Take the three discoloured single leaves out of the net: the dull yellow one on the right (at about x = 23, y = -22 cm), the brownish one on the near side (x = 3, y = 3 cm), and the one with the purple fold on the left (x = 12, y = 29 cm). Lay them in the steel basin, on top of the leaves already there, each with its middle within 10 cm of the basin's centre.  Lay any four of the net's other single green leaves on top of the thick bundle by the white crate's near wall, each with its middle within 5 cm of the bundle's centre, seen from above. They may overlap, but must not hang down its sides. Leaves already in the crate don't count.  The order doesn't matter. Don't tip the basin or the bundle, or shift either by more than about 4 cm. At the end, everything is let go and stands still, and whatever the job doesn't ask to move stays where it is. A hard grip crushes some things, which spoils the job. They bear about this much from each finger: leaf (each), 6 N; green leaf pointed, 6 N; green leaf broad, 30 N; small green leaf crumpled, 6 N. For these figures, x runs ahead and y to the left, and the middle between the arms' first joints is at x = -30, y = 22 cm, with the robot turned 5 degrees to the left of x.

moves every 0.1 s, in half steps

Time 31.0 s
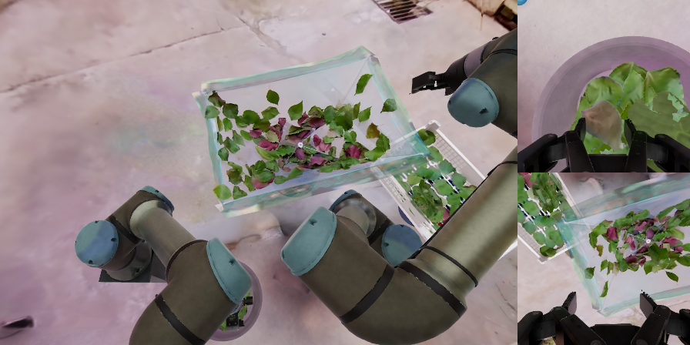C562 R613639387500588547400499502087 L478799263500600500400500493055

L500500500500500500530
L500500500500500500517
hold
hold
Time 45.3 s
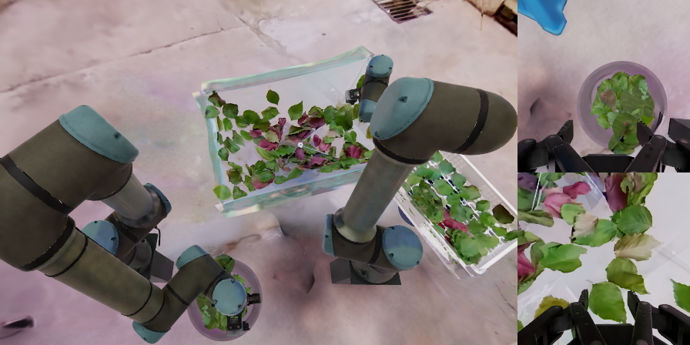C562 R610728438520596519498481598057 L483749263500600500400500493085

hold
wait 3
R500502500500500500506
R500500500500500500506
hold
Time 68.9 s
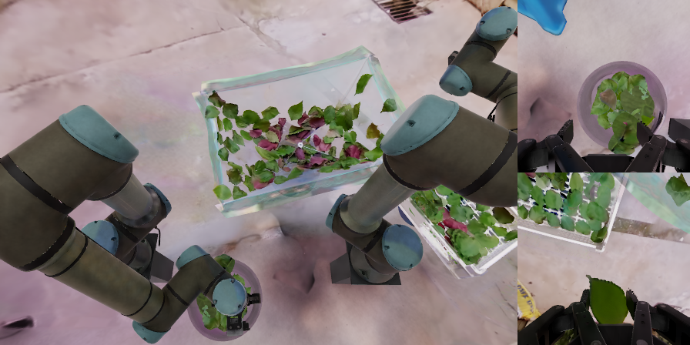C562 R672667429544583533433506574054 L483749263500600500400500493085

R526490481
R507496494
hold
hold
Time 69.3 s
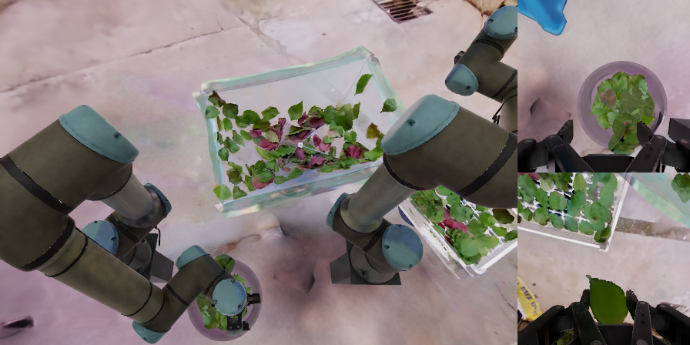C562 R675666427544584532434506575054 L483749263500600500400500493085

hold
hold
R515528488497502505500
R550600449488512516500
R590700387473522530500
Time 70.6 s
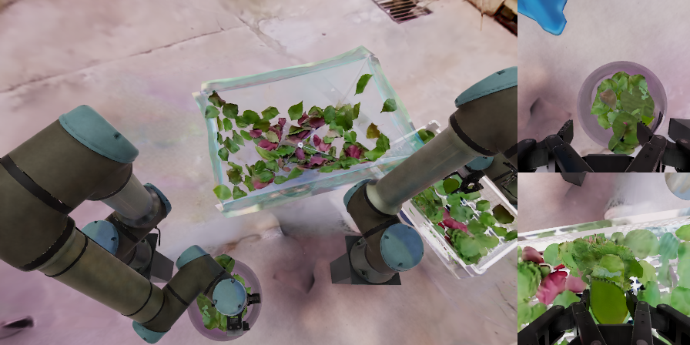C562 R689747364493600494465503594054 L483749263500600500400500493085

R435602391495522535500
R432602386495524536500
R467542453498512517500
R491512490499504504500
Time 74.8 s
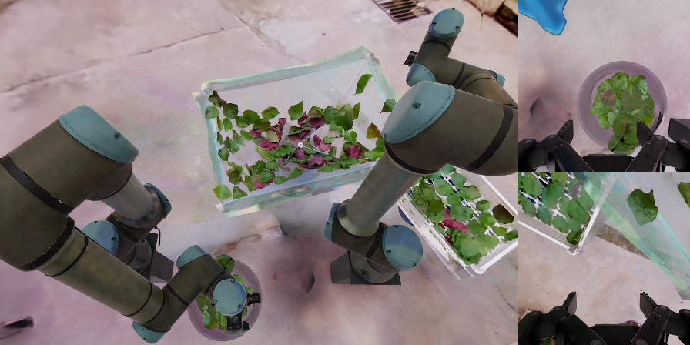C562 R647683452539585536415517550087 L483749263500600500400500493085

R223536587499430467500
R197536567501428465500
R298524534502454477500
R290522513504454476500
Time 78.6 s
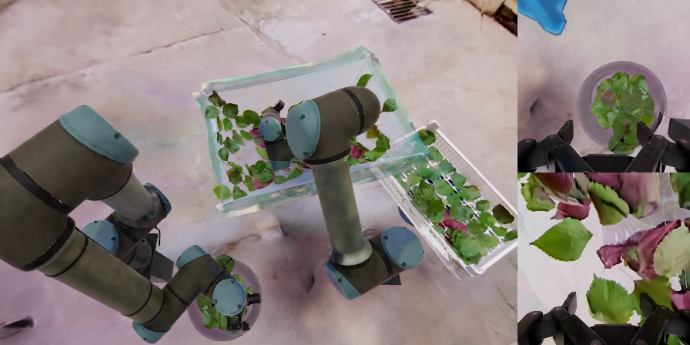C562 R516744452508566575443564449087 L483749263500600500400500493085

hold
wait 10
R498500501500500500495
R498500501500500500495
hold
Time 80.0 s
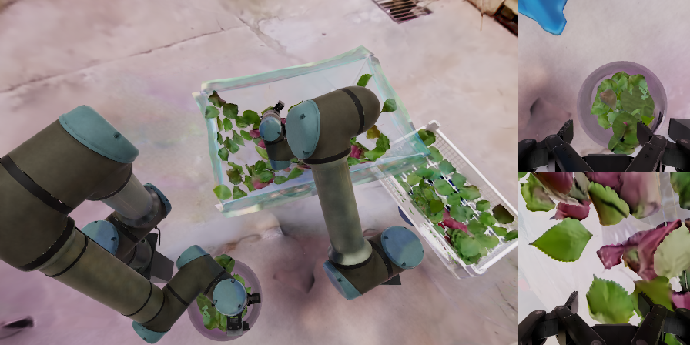C562 R516744452508566574443564449082 L483749263500600500400500493085

hold
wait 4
R500500500500500500492
R500500500500500500492
hold
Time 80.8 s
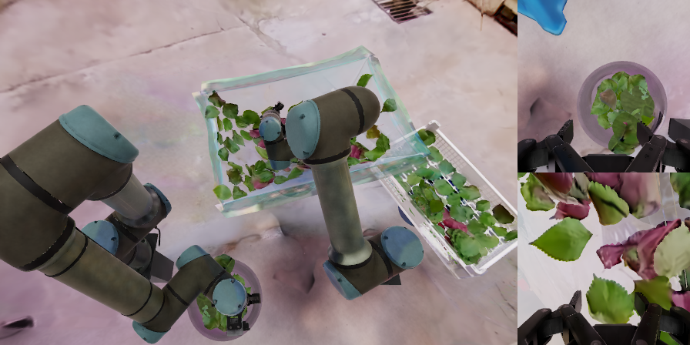C562 R516744452508566574443564449074 L483749263500600500400500493085

hold
hold
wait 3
R500500500500500500492
R500500500500500500492
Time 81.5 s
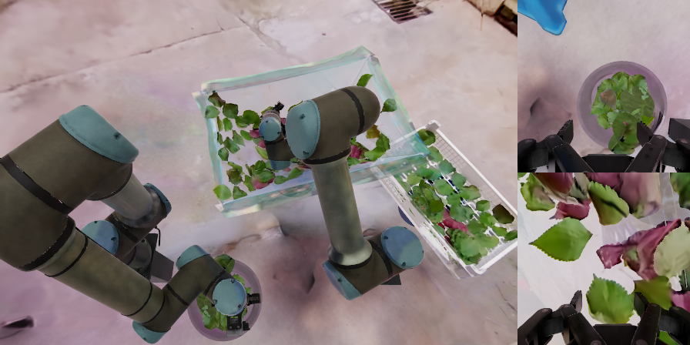C562 R516744452508566574443564449070 L483749263500600500400500493085

hold
hold
hold
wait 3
R500500500500500500494
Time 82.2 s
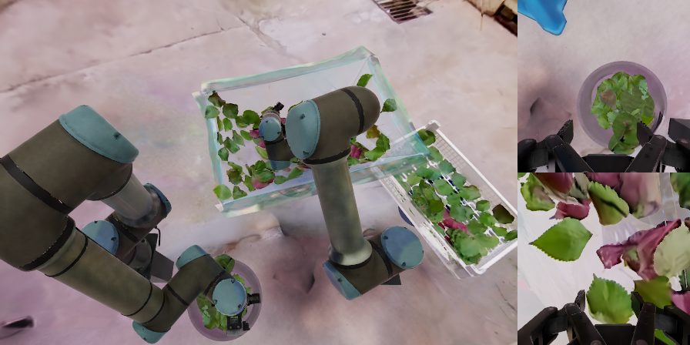C562 R516744452508566574443564449066 L483749263500600500400500493085

R500500500500500500494
hold
hold
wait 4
R500484500
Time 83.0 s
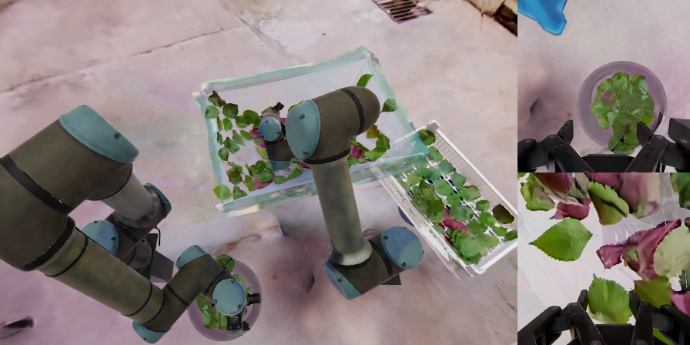C562 R516744452508566574443564449060 L483749263500600500400500493085

R500456500
R502442499
R502458499
R502484499
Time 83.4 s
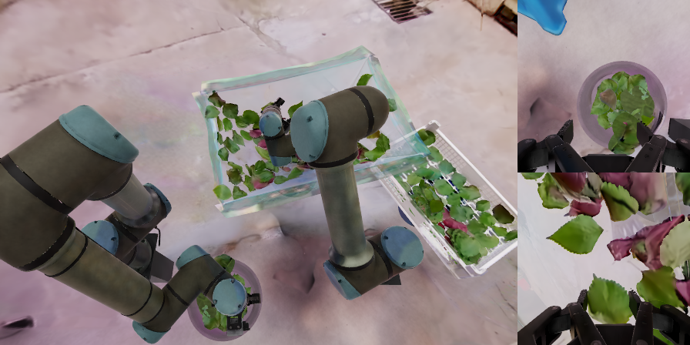C562 R516737451508566574443564449060 L483749263500600500400500493085

hold
hold
hold
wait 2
R504476499501504502500
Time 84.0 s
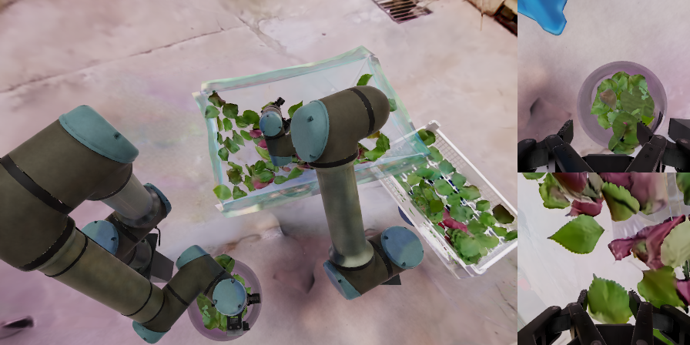C562 R516736451508566574443564449060 L483749263500600500400500493085

R516420490502514508500
R533350475502528514500
R546308455505536517500
R548318446505534517500
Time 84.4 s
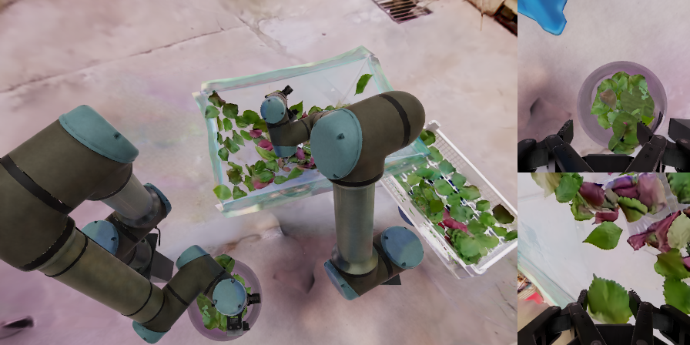C562 R522711446515566574431560460060 L483749263500600500400500493085

R537372453505524511500
R518438476502512506500
R504486493
hold
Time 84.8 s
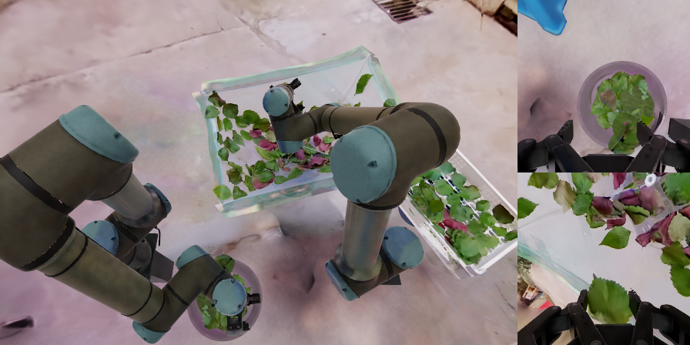C562 R526699442518566573426558467060 L483749263500600500400500493085

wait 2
R510498508499502502500
R546492525498512507500
R602482549495524512500
R659472567493538519500
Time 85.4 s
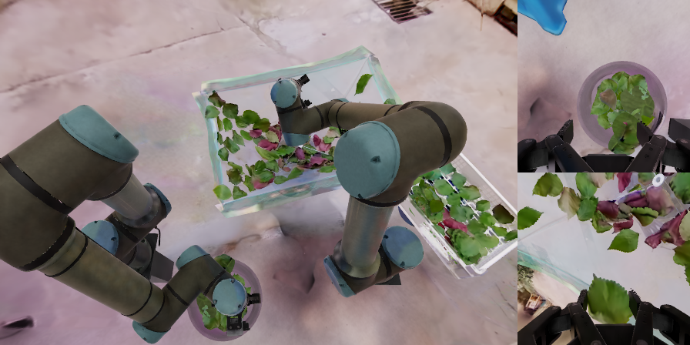C562 R533698446521568571422555471060 L483749263500600500400500493085

R708462570492548523500
R749454563491558529500
R777448545492564533500
R795442520495568536500
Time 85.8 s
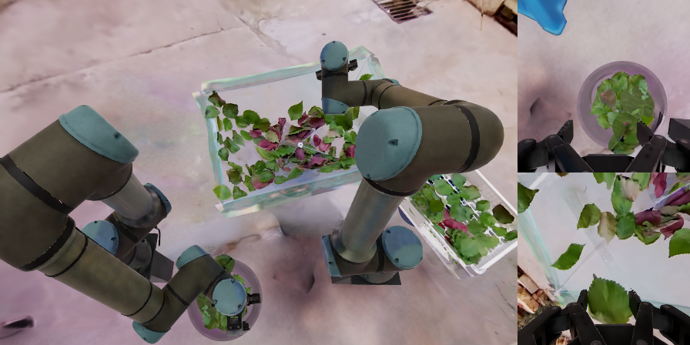C562 R582690457531577556407536501060 L483749263500600500400500493085

R795440489497570536500
R784438461499570535500
R759440438501568533500
R724444425502562531500
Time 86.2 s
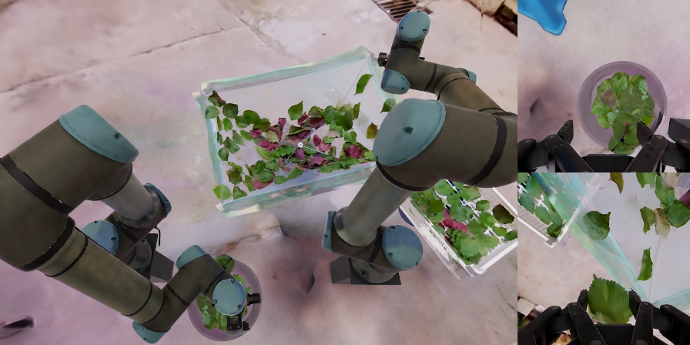C562 R631680450534585541410516542060 L483749263500600500400500493085

R682452424504552524500
R634462435503538520500
R582476457503524512500
R536488480502512506500
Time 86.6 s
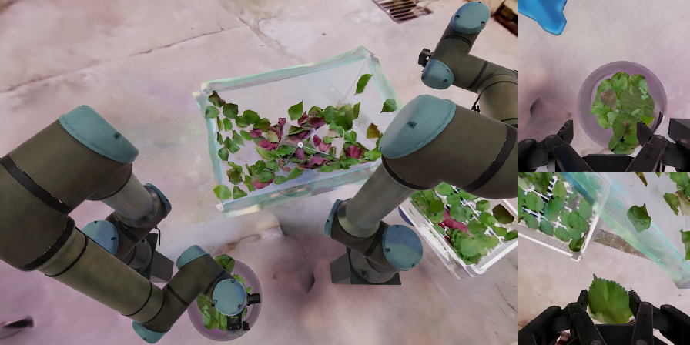C562 R654674440533588535421506561060 L483749263500600500400500493085

R509496495
hold
hold
hold
R514516490496502501500
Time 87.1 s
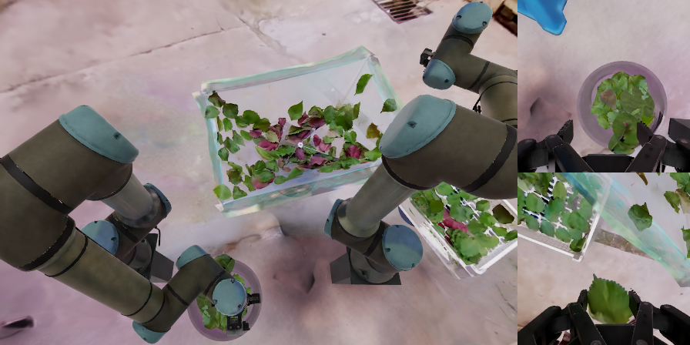C562 R654673439533588535422505562060 L483749263500600500400500493085

R548564464488510509500
R595634421477522521500
R628700368466534534500
R634736321462542543500
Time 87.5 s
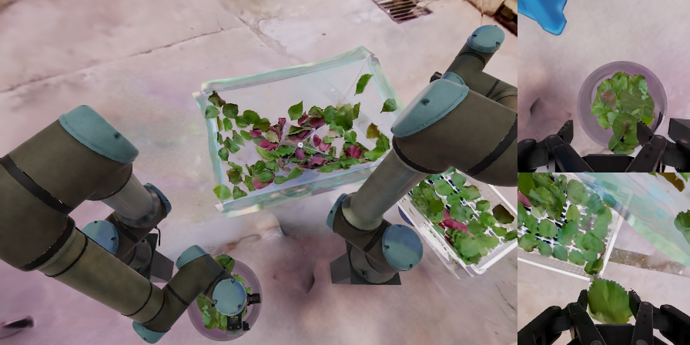C562 R671698423524596517431505572060 L483749263500600500400500493085

R583660370475530532500
R563662350476532535500
R545674320475538544500
R541654338477534539500
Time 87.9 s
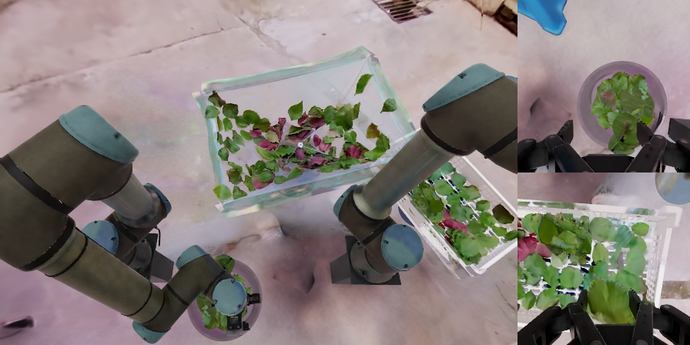C562 R684730393501600497448503585060 L483749263500600500400500493085

R510634344482534540500
R487626344485534543500
R472652305482546555500
R461608357489536542500
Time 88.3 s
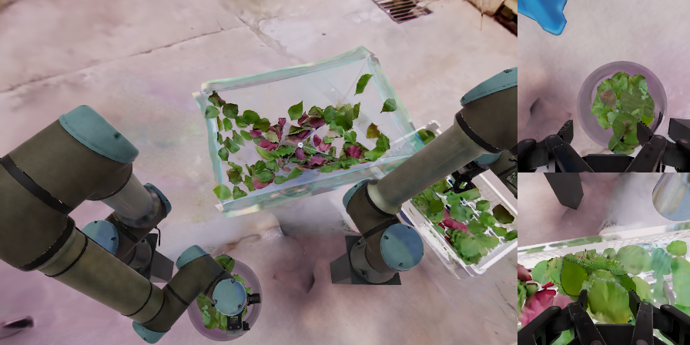C562 R683750367476597490466501594060 L483749263500600500400500493085

R466564414495524526500
R482528463499510513500
R493508489
hold
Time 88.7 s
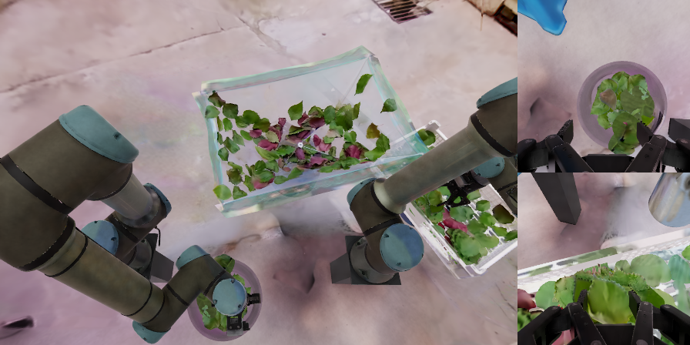C562 R679758356464593491476500597060 L483749263500600500400500493085

hold
hold
hold
R498502501500500500523
R498502501500500500523
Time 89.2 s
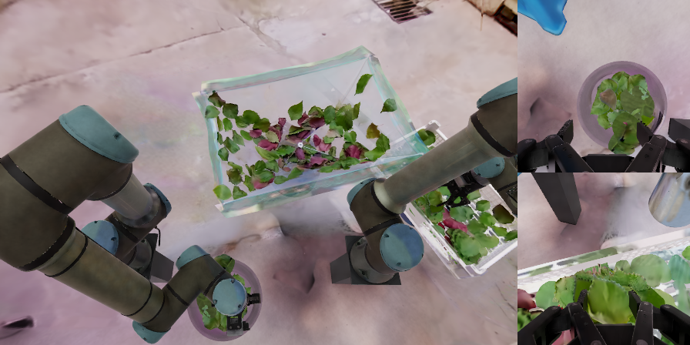C562 R679758356464593491475500597060 L483749263500600500400500493085

R498502501500500500522
R500500500500500500511
hold
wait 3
R516480527504494491500
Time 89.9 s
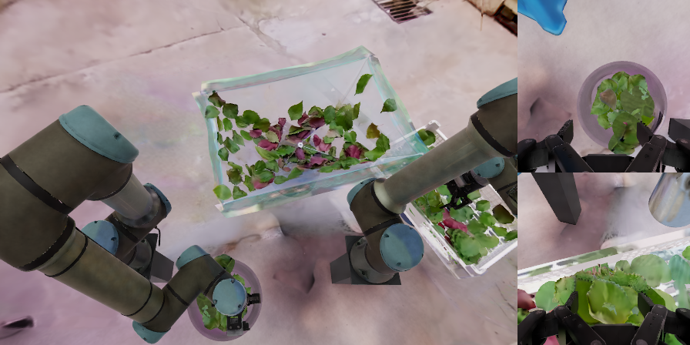C562 R679758356464593491475500597083 L483749263500600500400500493085

R548426601515480465500
R572336704534460433500
R552362668527468447500
R522306705538460440500
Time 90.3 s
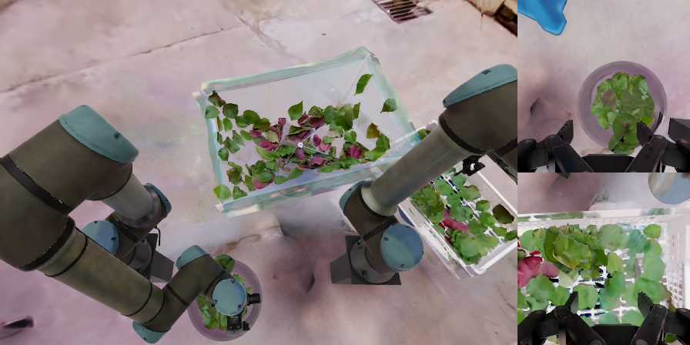C562 R688736384495600502457496590083 L483749263500600500400500493085

R480258725547456436500
R476278703543460443500
R447302655538468457500
R452362598526478472500
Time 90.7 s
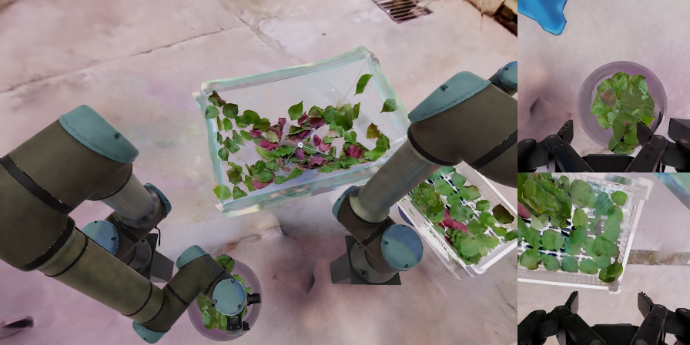C562 R682700417523593529436492576083 L483749263500600500400500493085

R455378585522480475500
R489468520507494494500
hold
hold
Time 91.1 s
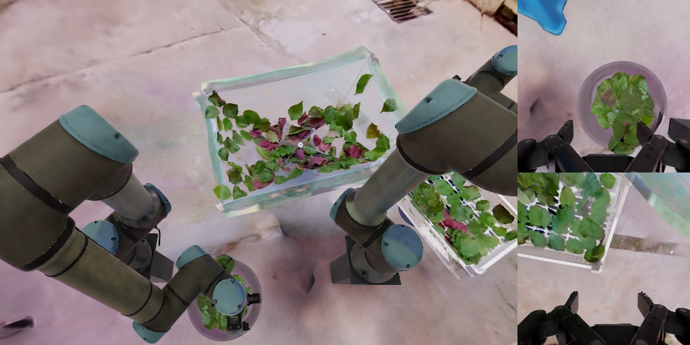C562 R679690423527589536431491572083 L483749263500600500400500493085

hold
hold
R480496512502498499500
R420494542510488499500
R333492578521472501500
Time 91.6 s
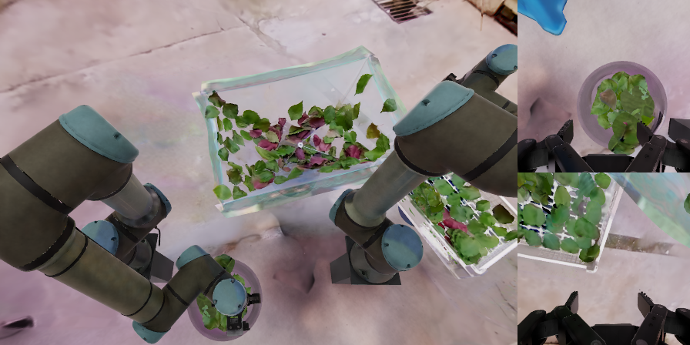C562 R671690427525588541428489569083 L483749263500600500400500493085

R241488601534456503500
R170480591539444508500
R266484553527462507500
R241480524528456511500
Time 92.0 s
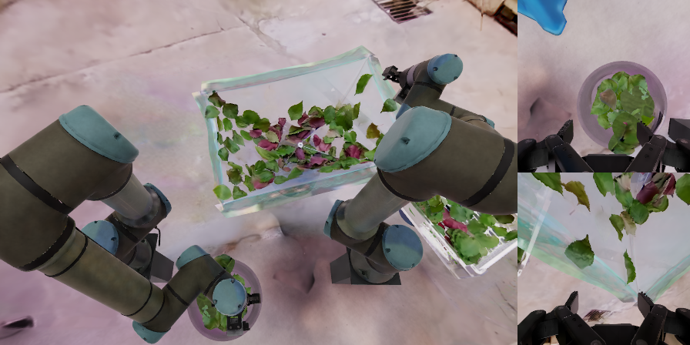C562 R623687441508578562413475542083 L483749263500600500400500493085

R201474492533448514500
R231478486528454513500
R244474451525454514500
R246474419523452517500
